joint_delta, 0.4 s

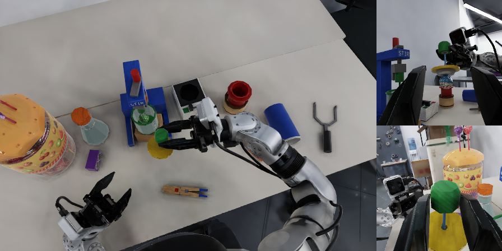R joints -35 -51 17 -9 67 13 50, 276 -35 206, 19 97 13, 98 -17 -14, 25. L joints -5 23 -8 2 -52 -34 -69, 227 80 161, 31 -74 59, -90 -43 -6, 43. Camera 90 -20 680, 37 -14 -92, -35 -94 0

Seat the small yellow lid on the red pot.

R619398365535523469416487 L502505504500496501495501
